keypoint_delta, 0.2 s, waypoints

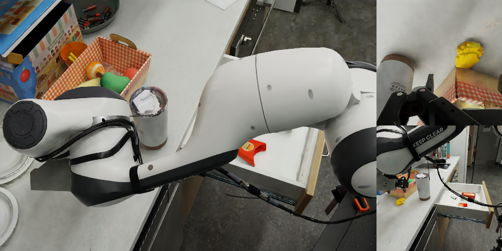R -223 738 452, 1 89 45, -100 0 4, 83. Camera 1041, 0 83 56, 100 0 0

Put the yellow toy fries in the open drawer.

R487508516505509477496510480
